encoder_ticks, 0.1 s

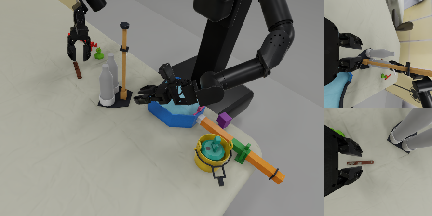R joints -57 -44 71 -70 -8 35 50, 554 -320 84, 20 16 -97, 93 -35 13, 39. L joints -50 52 -83 -83 50 -4 -25, 492 105 131, 37 -78 -50, -90 -43 0, 29. Camera 989 687 865, -52 -46 -72, -75 65 13
1398,1543,2855,1250,1954,2450,2617,39,1478,2645,1101,1105,2621,1997,1764,29

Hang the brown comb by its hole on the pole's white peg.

1393,1561,2865,1296,1967,2424,2624,40,1478,2645,1101,1105,2621,1997,1764,29
